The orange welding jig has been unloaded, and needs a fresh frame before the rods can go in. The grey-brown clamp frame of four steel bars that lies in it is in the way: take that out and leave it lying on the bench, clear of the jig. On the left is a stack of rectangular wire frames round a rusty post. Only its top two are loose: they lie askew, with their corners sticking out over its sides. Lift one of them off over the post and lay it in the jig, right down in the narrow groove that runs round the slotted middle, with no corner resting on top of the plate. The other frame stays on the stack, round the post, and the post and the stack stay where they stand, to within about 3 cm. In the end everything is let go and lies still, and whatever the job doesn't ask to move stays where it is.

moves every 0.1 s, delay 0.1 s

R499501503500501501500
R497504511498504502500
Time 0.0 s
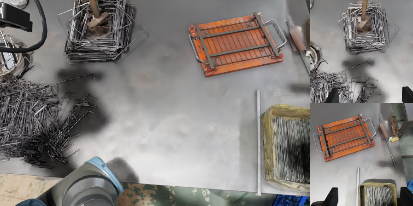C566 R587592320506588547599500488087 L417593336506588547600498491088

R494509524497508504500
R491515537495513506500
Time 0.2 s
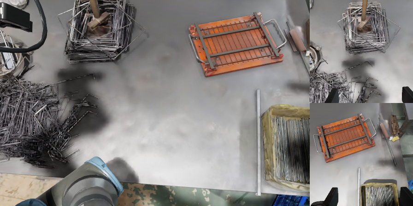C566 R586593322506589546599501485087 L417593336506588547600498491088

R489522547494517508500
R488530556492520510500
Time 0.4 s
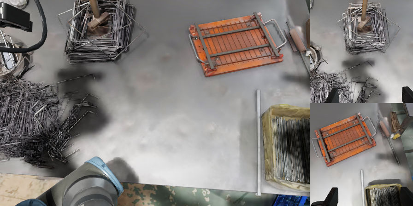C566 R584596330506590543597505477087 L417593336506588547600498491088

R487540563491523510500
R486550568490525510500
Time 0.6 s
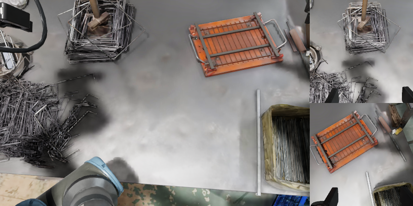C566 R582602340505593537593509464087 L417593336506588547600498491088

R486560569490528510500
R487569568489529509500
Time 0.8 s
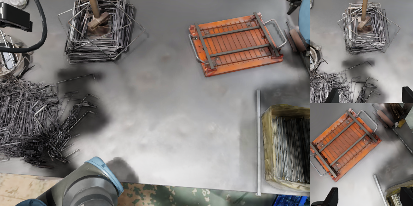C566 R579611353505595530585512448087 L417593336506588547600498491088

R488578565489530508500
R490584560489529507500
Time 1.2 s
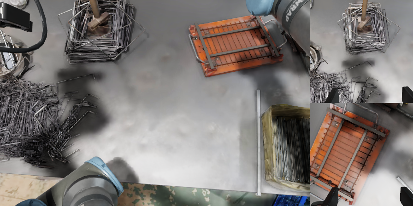C566 R575640376503599515558511419087 L417593336506588547600498491088

R495584537490525504500
R496577529491521503500
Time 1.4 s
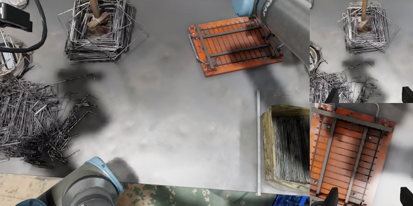C566 R574656384502600509543507410087 L417593336506588547600498491088

R498565521493518502500
R499550513495513501500
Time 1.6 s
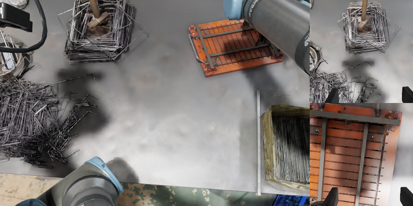C566 R573670389501600503530502405087 L417593336506588547600498491088

R500531508497509501500
R500514504499504501500
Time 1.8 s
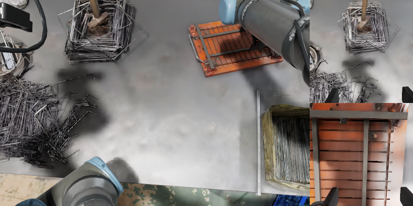C566 R573678391500600500523500403087 L417593336506588547600498491088

R500504501
hold
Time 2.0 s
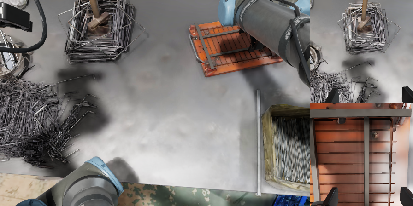C566 R573680392500600499520499402087 L417593336506588547600498491088

hold
hold
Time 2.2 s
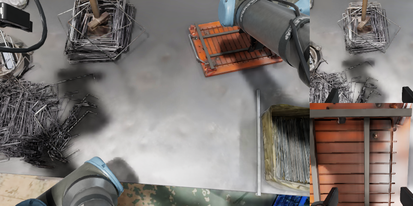C566 R573681392500600499520499402087 L417593336506588547600498491088

hold
R498505500500500500469
R495511500500500500469
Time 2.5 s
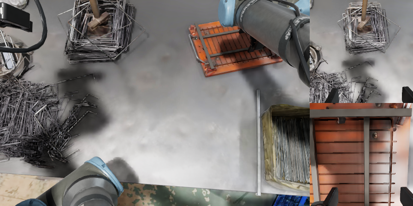C566 R573681392500600499520500402087 L417593336506588547600498491088

R494513499500500500470
R494514498499500500460
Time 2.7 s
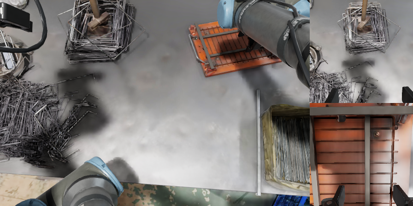C566 R572683392500600500520500402064 L417593336506588547600498491088

R495514498499500500469
R495514499500500500470
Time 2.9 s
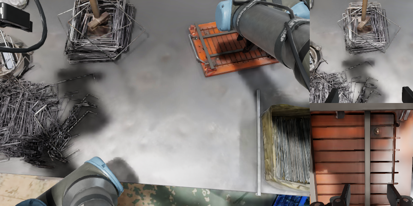C566 R571685392500600499520499402048 L417593336506588547600498491088

R496514499500500500481
R496515499500500500495
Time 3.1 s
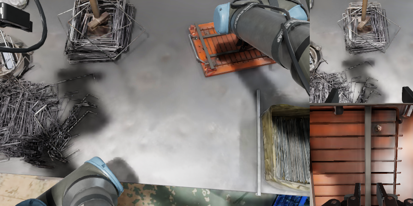C566 R571687391499600500520500402026 L417593336506588547600498491088

R498513499
R499507500500500500478
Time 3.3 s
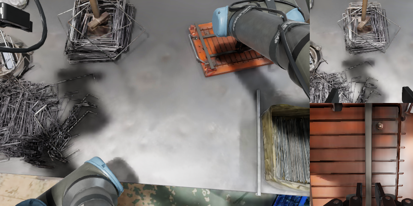C566 R570689391499600500520500402021 L417593336506588547600498491088

R500503500500500500478
R500502500500500500479
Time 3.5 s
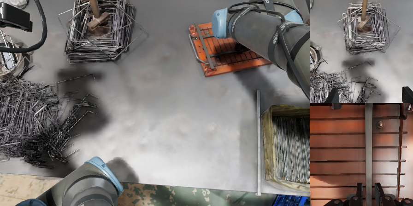C566 R570690391499600500520500402015 L417593336506588547600498491088

R500502500499500500490
R500501499499500500490
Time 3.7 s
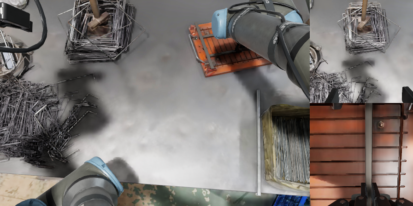C566 R570690392499600500520500402010 L417593336506588547600498491088

R500502499499500500490
hold
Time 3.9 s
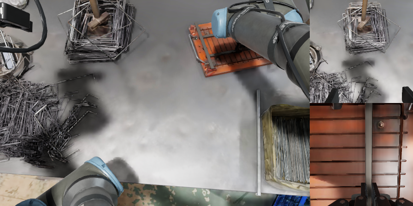C566 R570690392499600499520499402010 L417593336506588547600498491088

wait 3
R500499499
R500496499
R500491499
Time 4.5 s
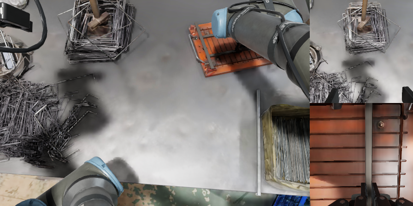C566 R570690391499600499520499402010 L417593336506588547600498491088

R500485501
R500480503
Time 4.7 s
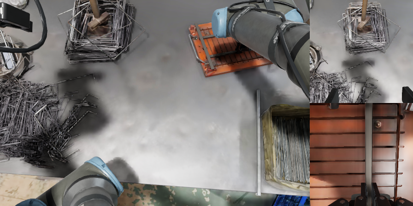C566 R570689391499600498520498402010 L417593336506588547600498491088

R500479503
R500479502
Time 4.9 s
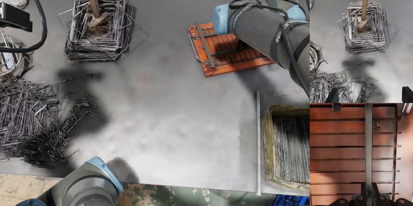C566 R570686391499600498520498402010 L417593336506588547600498491088

R500479502
R500479503
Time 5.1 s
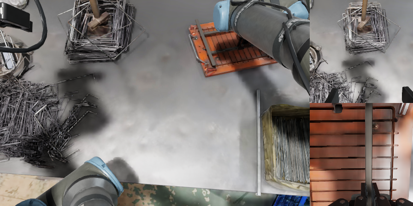C566 R570683391499600498520498402010 L417593336506588547600498491088

R500480503
R500486503
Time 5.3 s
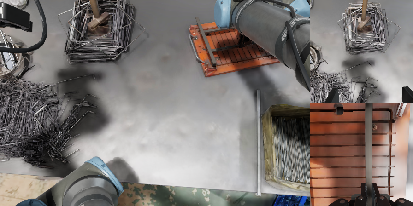C566 R570680391499600498520498402010 L417593336506588547600498491088

R500492502
R500496502
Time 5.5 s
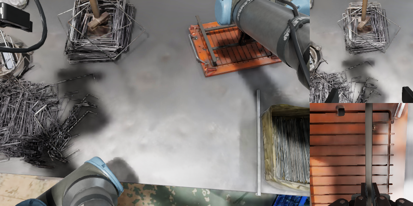C566 R570679391499600498520498402010 L417593336506588547600498491088

R500496502
R500497502
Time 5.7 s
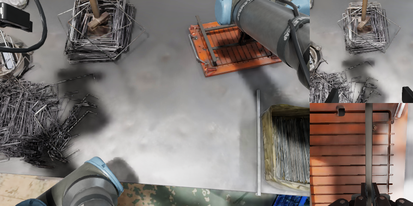C566 R570678391499600498520499402010 L417593336506588547600498491088

R500498501
hold
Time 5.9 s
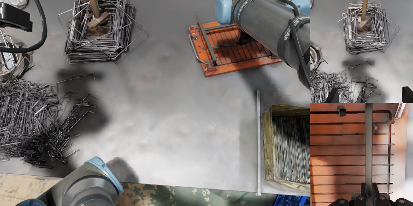C566 R570678391499600499520499402010 L417593336506588547600498491088

hold
hold
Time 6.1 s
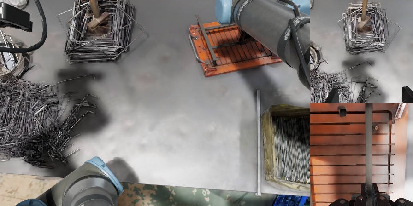C566 R570678391499600499520499402010 L417593336506588547600498491088

hold
R491500497
R467498487500498500490
R435496470500497499490
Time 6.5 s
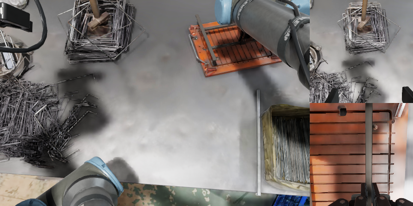C566 R568677391499600499520499402010 L417593336506588547600498491088

R408494450500495499490
R394495432500495500490
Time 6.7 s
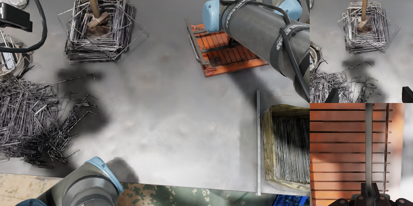C566 R555677385500600499523499403010 L417593336506588547600498491088

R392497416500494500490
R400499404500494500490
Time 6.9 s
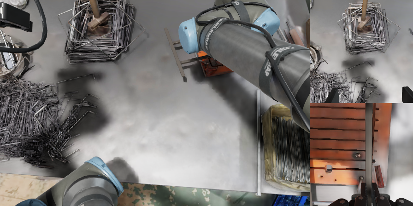C566 R535675372500600499526499403009 L417593336506588547600498491088

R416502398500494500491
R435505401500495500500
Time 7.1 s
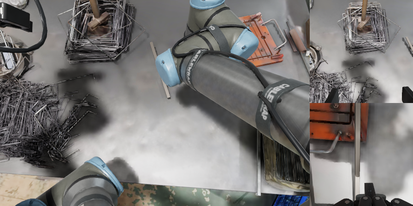C566 R517675354500600500530500405000 L417593336506588547600498491088

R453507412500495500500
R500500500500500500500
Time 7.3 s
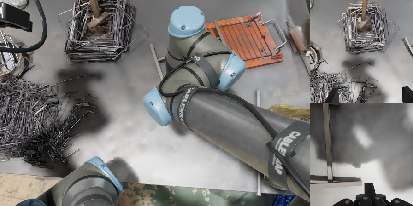C566 R505676336500600500533500406000 L417593336506588547600498491088

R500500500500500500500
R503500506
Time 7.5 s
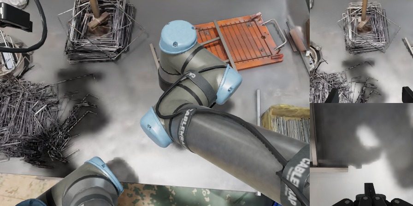C566 R504676335499600500533500406000 L417593336506588547600498491088

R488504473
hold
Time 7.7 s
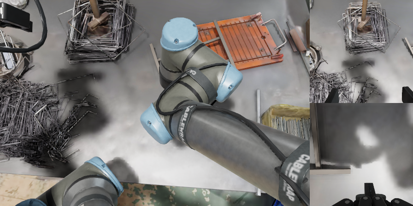C566 R503676332499600500534500406000 L417593336506588547600498491088

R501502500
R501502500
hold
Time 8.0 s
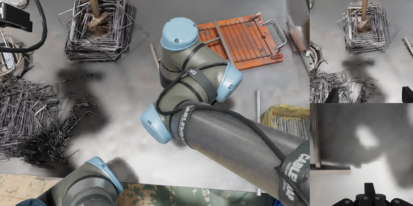C566 R503676332499600500534500406000 L417593336506588547600498491088

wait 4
R511502520504501497500
R539505565513504491500
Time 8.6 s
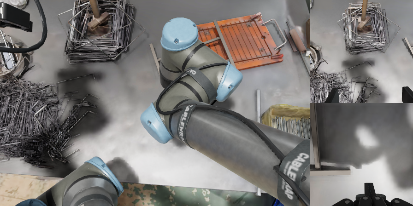C566 R503676333500600500533500406000 L417593336506588547600498491088

R568505602520507485500
R569503592518507485500
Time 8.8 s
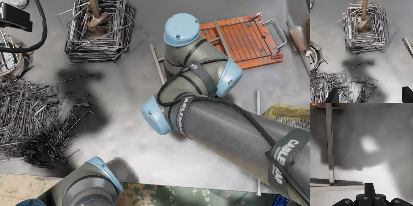C566 R511677346507599509531507405000 L417593336506588547600498491088

R539501546509504491500
R510500511503501497500
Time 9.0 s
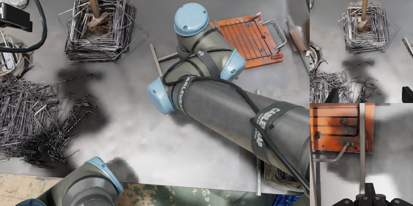C566 R524678362517597519528514405000 L417593336506588547600498491088

hold
hold
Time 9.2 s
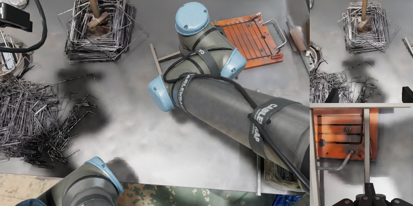C566 R525678364518596521528515405000 L417593336506588547600498491088

hold
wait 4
R501503501500500501530
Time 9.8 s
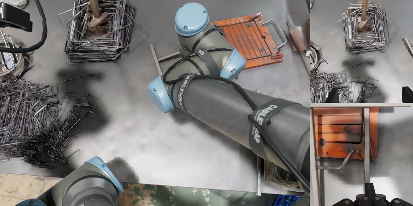C566 R525678363518596521528515405000 L417593336506588547600498491088

R501507502500500501530
R502512503500500501531
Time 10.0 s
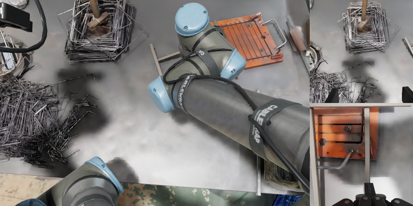C566 R525678364517596521528516405006 L417593336506588547600498491088

R503516503499500500519
R503513503499500500507
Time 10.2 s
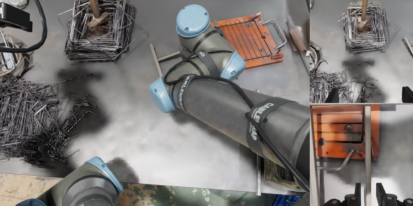C566 R525680364517596521527516405028 L417593336506588547600498491088

R503513503
R502513503
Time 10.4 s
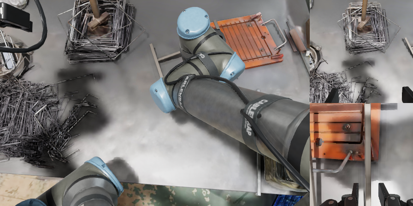C566 R526682365517596521528515405032 L417593336506588547600498491088

R503515503
R503511501
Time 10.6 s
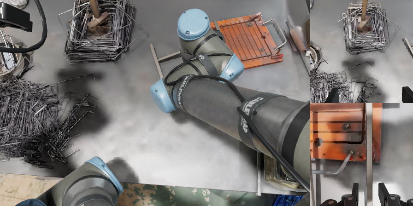C566 R526685365517596521528516405032 L417593336506588547600498491088

R503510502500500499492
R502510502500500499492
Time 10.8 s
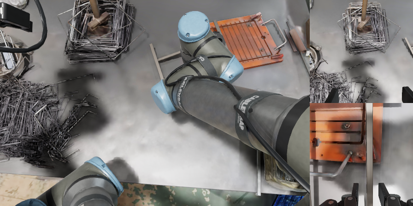C566 R526686366517596521528516405032 L417593336506588547600498491088

R502510502500500500492
R501506500500500500475
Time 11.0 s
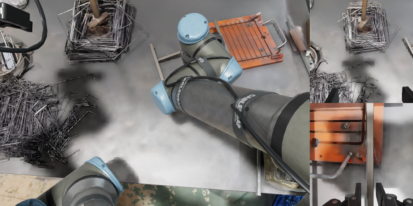C566 R527688366517596521528516405024 L417593336506588547600498491088

R502503500499500500476
R501502500499500500476
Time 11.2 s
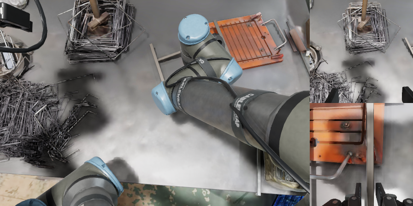C566 R527689366517596521528516405017 L417593336506588547600498491088

R501502500500500500489
R500501500500500500490
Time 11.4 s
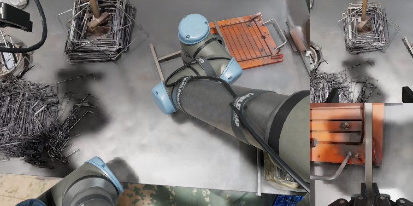C566 R527689366517596521528516405010 L417593336506588547600498491088

R501501500500500499490
hold
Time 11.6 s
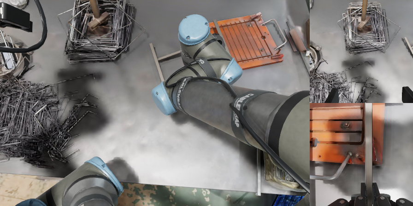C566 R527689366517596521528516405010 L417593336506588547600498491088

hold
hold
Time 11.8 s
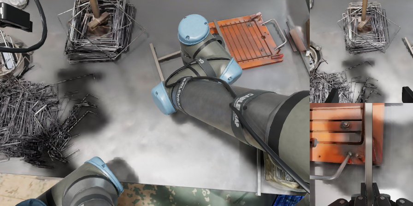C566 R527689366517596521528516405010 L417593336506588547600498491088

hold
R500499500
R500496500
R500490500
R500485501
